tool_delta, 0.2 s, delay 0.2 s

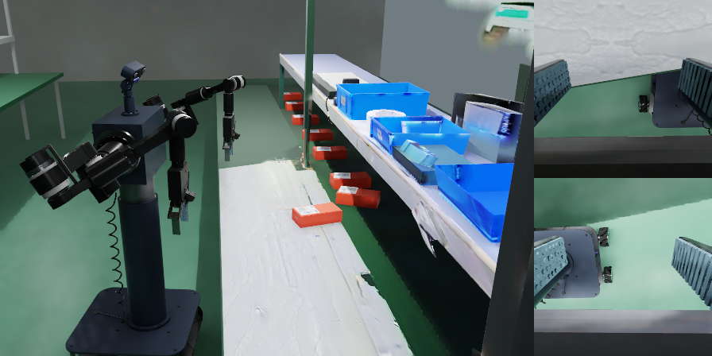R -271 704 1475, -2 100 2, -10 1 -99, 84. L -180 749 2329, -2 100 1, -7 1 -100, 84. Base. Camera 873, 0 34 94, 100 0 0

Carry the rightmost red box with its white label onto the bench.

R500500500500500500500 L500500500500500500500 B518510502
